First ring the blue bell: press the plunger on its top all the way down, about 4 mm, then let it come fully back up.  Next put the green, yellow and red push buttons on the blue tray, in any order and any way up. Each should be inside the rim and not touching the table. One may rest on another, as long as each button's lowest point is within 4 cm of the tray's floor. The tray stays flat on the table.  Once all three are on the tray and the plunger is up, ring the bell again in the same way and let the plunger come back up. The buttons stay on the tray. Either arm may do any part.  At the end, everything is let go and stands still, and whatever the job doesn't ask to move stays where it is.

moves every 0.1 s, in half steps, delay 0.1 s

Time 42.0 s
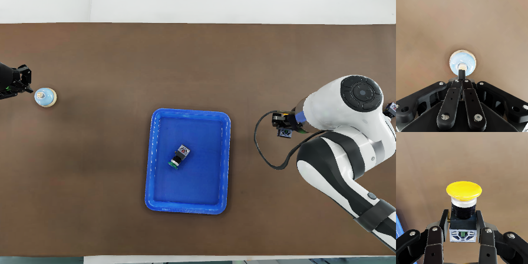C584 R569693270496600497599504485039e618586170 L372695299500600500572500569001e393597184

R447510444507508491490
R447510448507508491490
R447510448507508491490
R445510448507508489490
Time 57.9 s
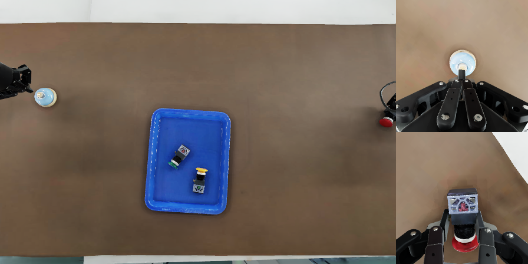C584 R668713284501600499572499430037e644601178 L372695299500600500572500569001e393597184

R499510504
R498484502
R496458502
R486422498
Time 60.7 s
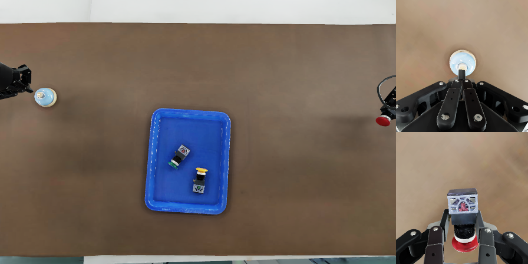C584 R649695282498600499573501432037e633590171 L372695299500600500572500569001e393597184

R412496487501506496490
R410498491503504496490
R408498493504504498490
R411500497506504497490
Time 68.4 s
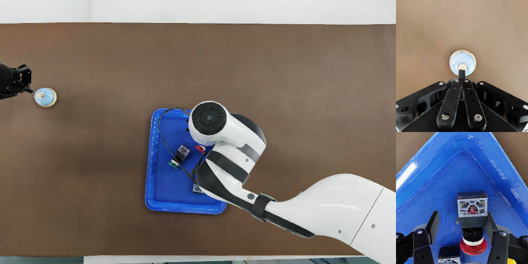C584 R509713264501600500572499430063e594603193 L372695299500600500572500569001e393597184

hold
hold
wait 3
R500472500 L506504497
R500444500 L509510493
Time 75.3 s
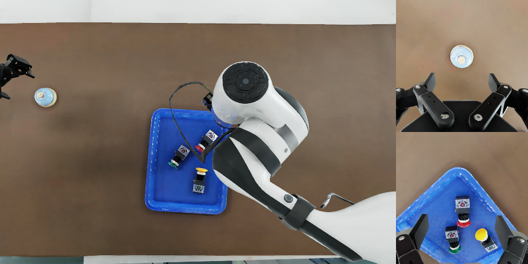C584 R521682272500600499572499430087e598594185 L373685298500600500572500570087e394595181

hold
hold
hold
hold
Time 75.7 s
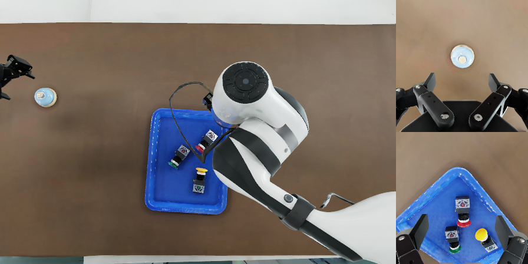C584 R521682272500600499572499430087e598594185 L373685298500600500572500569087e394595181

hold
hold
hold
hold
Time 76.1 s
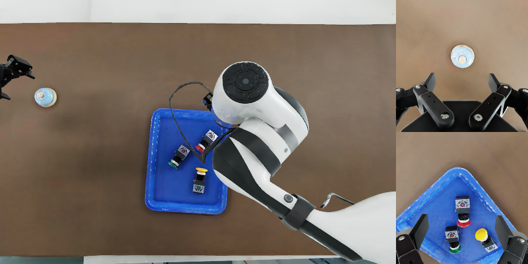C584 R521682272500600499572499430087e598594185 L373685298500600500572500569087e394595181

hold
hold
hold
hold
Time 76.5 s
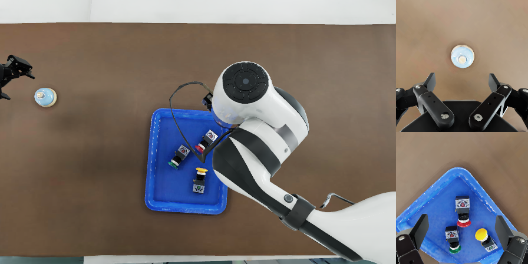C584 R521681272500600500572499430087e598594185 L373685298500600500572500569087e394595181

hold
hold
hold
hold
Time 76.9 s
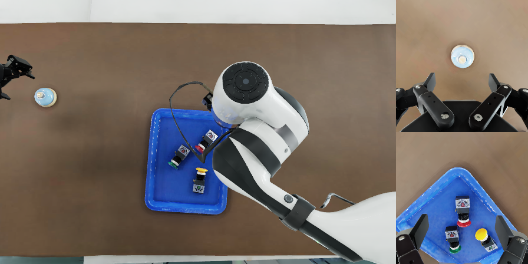C584 R521681272500600500572499430087e598594185 L373685298500600500572500569087e394595181

done
